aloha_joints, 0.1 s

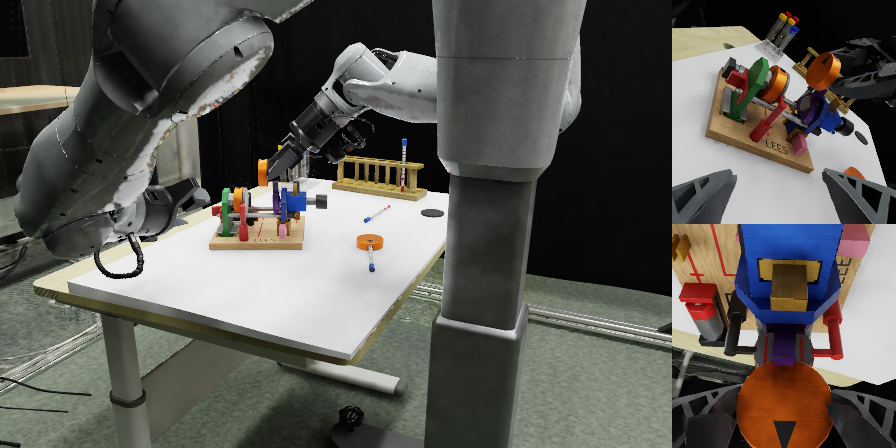R joints -103 -90 97 -113 149 -44 -50, 426 -152 138, 63 32 -70, -46 89 0, 52. L joints 44 -52 -7 -51 -73 4 -62, 428 66 116, 8 -95 -30, -77 -25 59, 49. Camera -139 736 389, 41 -85 -32, -90 -43 0
[0.766, -0.916, -0.129, -0.891, -1.269, 0.064, -1.086, 0.62, -1.796, -1.576, 1.694, -1.976, 2.604, -0.767, -0.871, 0.66]

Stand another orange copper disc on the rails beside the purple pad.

[0.766, -0.916, -0.129, -0.891, -1.269, 0.064, -1.086, 0.64, -1.792, -1.610, 1.715, -1.961, 2.563, -0.743, -0.895, 0.13]
